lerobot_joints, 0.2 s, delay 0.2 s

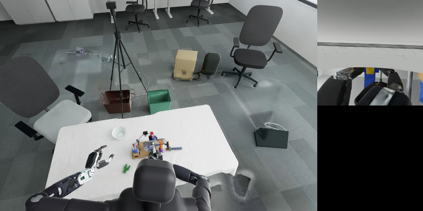R joints -46 -29 63 -83 133 -1 17, 411 -15 33, 96 10 -26, -11 99 -4, 24, tips 17 18 127, 21 72 146, 6 38 86, -11 34 83, -29 33 81. L joints -24 85 -52 -114 24 -6 50, 346 270 245, 72 -58 -39, 69 54 48, 56, tips -35 -3 127, -37 81 145, -11 34 84, 6 36 82, 22 39 80. Camera -67 -34 1186, 63 -3 -78, -5 -100 0
{"right_j1.pos": -45.6, "right_j2.pos": -28.7, "right_j3.pos": 62.8, "right_j4.pos": -82.9, "right_j5.pos": 133.2, "right_j6.pos": -1.1, "right_j7.pos": 17.0, "right_grip.pos": 24, "right_thumb_x.pos": 16.8, "right_thumb_y.pos": 17.6, "right_thumb_z.pos": 127.2, "right_index_x.pos": 20.9, "right_index_y.pos": 72.3, "right_index_z.pos": 146.5, "right_middle_x.pos": 5.8, "right_middle_y.pos": 38.4, "right_middle_z.pos": 86.3, "right_ring_x.pos": -11.3, "right_ring_y.pos": 34.3, "right_ring_z.pos": 82.8, "right_little_x.pos": -28.6, "right_little_y.pos": 32.7, "right_little_z.pos": 80.8, "left_j1.pos": -24.3, "left_j2.pos": 85.3, "left_j3.pos": -52.2, "left_j4.pos": -113.8, "left_j5.pos": 24.0, "left_j6.pos": -6.0, "left_j7.pos": 50.5, "left_grip.pos": 58, "left_thumb_x.pos": -34.7, "left_thumb_y.pos": -3.3, "left_thumb_z.pos": 127.2, "left_index_x.pos": -36.8, "left_index_y.pos": 80.7, "left_index_z.pos": 144.7, "left_middle_x.pos": -11.5, "left_middle_y.pos": 34.4, "left_middle_z.pos": 84.4, "left_ring_x.pos": 6.1, "left_ring_y.pos": 36.2, "left_ring_z.pos": 82.3, "left_little_x.pos": 22.0, "left_little_y.pos": 38.5, "left_little_z.pos": 79.6}

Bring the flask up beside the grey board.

{"right_j1.pos": -42.2, "right_j2.pos": -32.6, "right_j3.pos": 62.7, "right_j4.pos": -95.1, "right_j5.pos": 132.0, "right_j6.pos": -5.3, "right_j7.pos": 23.7, "right_grip.pos": 31, "right_thumb_x.pos": 16.7, "right_thumb_y.pos": 18.4, "right_thumb_z.pos": 127.2, "right_index_x.pos": 20.9, "right_index_y.pos": 71.5, "right_index_z.pos": 146.3, "right_middle_x.pos": 5.8, "right_middle_y.pos": 38.4, "right_middle_z.pos": 86.3, "right_ring_x.pos": -11.3, "right_ring_y.pos": 34.3, "right_ring_z.pos": 82.8, "right_little_x.pos": -28.6, "right_little_y.pos": 32.7, "right_little_z.pos": 80.8, "left_j1.pos": -24.3, "left_j2.pos": 85.3, "left_j3.pos": -52.2, "left_j4.pos": -113.8, "left_j5.pos": 24.0, "left_j6.pos": -6.0, "left_j7.pos": 50.5, "left_grip.pos": 61, "left_thumb_x.pos": -34.8, "left_thumb_y.pos": -2.7, "left_thumb_z.pos": 127.3, "left_index_x.pos": -36.5, "left_index_y.pos": 80.0, "left_index_z.pos": 144.8, "left_middle_x.pos": -11.5, "left_middle_y.pos": 34.4, "left_middle_z.pos": 84.4, "left_ring_x.pos": 6.1, "left_ring_y.pos": 36.2, "left_ring_z.pos": 82.3, "left_little_x.pos": 22.0, "left_little_y.pos": 38.5, "left_little_z.pos": 79.6}
